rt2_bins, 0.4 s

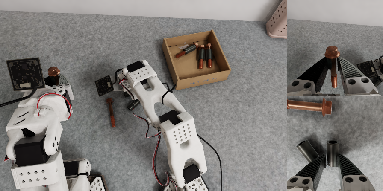R 249 13 20, 12 5 -99, 94 30 13, 17. L 177 134 214, 86 13 -49, 15 -99 0, 10. Camera -2 -6 557, 40 -2 -92, 1 -100 2

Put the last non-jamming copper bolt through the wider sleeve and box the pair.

0 119 125 152 139 116 111 255 128 128 128 128 128 128 255
